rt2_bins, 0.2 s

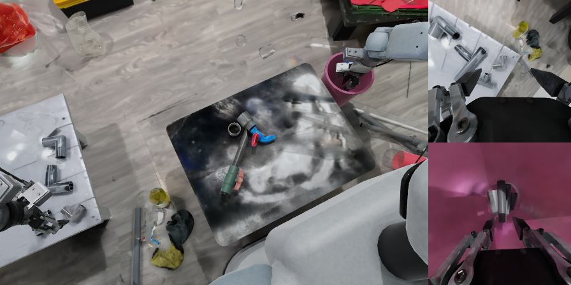R 433 -537 126, 0 -1 -100, 83 -56 0, 39. L 377 583 424, 8 -16 -98, -89 -45 0, 99. Camera 132 226 1215, 28 -13 -95, -44 -90 0

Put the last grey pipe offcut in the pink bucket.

0 127 126 166 128 129 128 154 128 128 128 128 128 128 4
